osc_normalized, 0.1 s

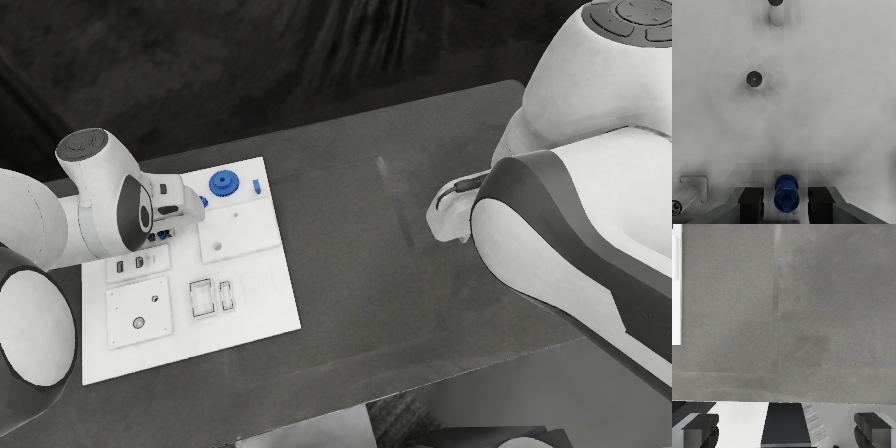R 325 -249 316, -4 -1 -100, -1 -100 1, 78. L 599 238 26, -3 0 -100, -5 -100 0, 24. Camera 167 8 790, 41 -12 -90, -30 -95 -1

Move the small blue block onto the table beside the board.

[0.000, 0.000, 0.000, 0.000, 0.000, 0.000, -0.99, 0.000, 0.000, 0.000, -0.007, -0.002, -0.001, 0.38]
